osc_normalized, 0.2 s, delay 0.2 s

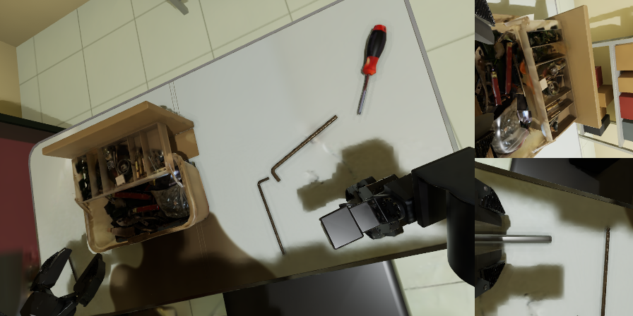R 206 -252 36, -7 37 -93, 98 18 0, 31. L 270 324 195, 78 -24 -57, -29 -96 0, 82. Camera 230 -273 727, 22 34 -92, -23 -89 -38

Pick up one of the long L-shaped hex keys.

[0.002, 0.002, -0.015, 0.000, 0.000, 0.000, 0.28, 0.000, 0.000, 0.000, 0.000, 0.000, 0.000, -1.00]
